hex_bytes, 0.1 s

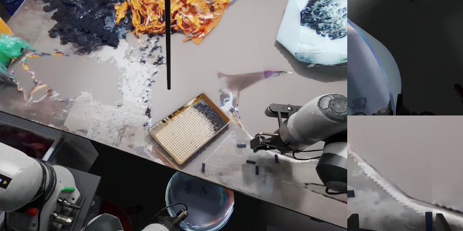R 319 819 224, -6 100 1, 100 6 -8, 89. L 18 905 13, 25 94 23, -68 34 -65, 5. Camera 851, 1 92 39, 100 -1 0

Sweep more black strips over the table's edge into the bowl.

7FD7FF8407FE7FF873000800800800800800800FF8
